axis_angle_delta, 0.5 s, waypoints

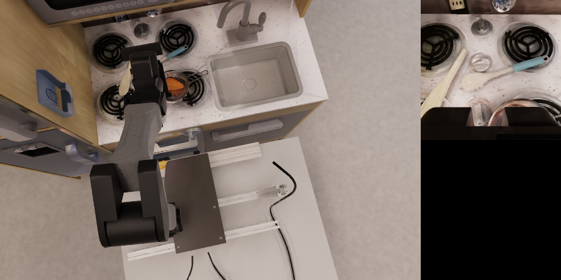R 370 -33 113, 66 0 -75, -1 -100 0, 5. Camera 24 -116 901, 21 -4 -98, -20 -98 0

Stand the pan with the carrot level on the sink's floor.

position: 0.2 -1.0 5.4; rotation: -0.35 -0.80 0.49 1.2; gripper: 0.0
